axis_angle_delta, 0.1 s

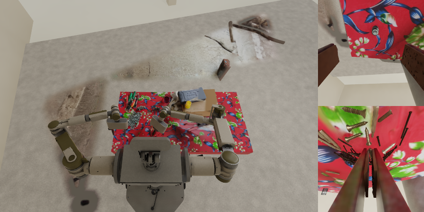R 334 11 18, -37 33 -87, -66 -75 0, 3. L 301 289 120, -27 7 -96, 2 -100 -8, 84. Camera -117 -29 1349, 48 0 -88, 1 -100 1

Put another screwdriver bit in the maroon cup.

right position: 0.0 0.0 0.4; rotation: -1.00 0.07 -0.01 0.1; gripper: 0.0
left position: 0.0 0.0 0.0; rotation: 0.83 0.36 -0.42 0.1
